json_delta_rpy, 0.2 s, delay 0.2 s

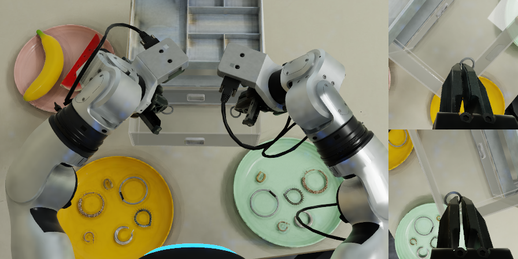R 354 -63 170, 16 49 -86, 94 -34 -2, 3. L 355 59 166, 24 -35 -90, -78 -62 3, 2. Camera -1 -2 874, 41 1 -91, 2 -100 0

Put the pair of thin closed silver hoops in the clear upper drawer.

{"right": {"position": {"x": 0.5, "y": 1.9, "z": -15.2}, "grip": 0.00}, "left": {"position": {"x": 1.3, "y": -1.7, "z": -17.9}, "rotation": {"roll": -0.1, "pitch": 0.0, "yaw": 0.2}, "grip": 0.00}}
